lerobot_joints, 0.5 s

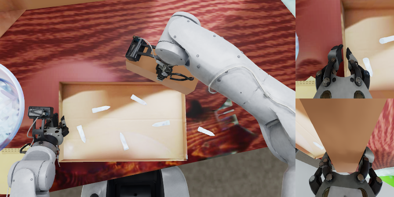R joints -3 -71 -6 -65 -12 -16 77, 484 -99 127, -1 1 -100, 91 -41 -1, 88. L joints 114 -87 -93 -114 85 -4 -41, 319 275 22, 64 -2 -77, -3 -100 0, 9. Camera 294 -3 850, 12 -5 -99, -1 -100 5
{"right_j1.pos": -3.4, "right_j2.pos": -71.4, "right_j3.pos": -6.2, "right_j4.pos": -64.9, "right_j5.pos": -11.6, "right_j6.pos": -15.9, "right_j7.pos": 76.6, "right_grip.pos": 73, "left_j1.pos": 113.8, "left_j2.pos": -86.6, "left_j3.pos": -93.1, "left_j4.pos": -113.6, "left_j5.pos": 84.5, "left_j6.pos": -4.3, "left_j7.pos": -40.7, "left_grip.pos": 7}

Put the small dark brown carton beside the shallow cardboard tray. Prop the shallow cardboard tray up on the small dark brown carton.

{"right_j1.pos": -3.8, "right_j2.pos": -90.2, "right_j3.pos": -12.6, "right_j4.pos": -41.9, "right_j5.pos": -17.5, "right_j6.pos": -42.4, "right_j7.pos": 66.9, "right_grip.pos": 39, "left_j1.pos": 113.8, "left_j2.pos": -86.6, "left_j3.pos": -93.1, "left_j4.pos": -113.6, "left_j5.pos": 84.5, "left_j6.pos": -4.3, "left_j7.pos": -40.7, "left_grip.pos": 0}
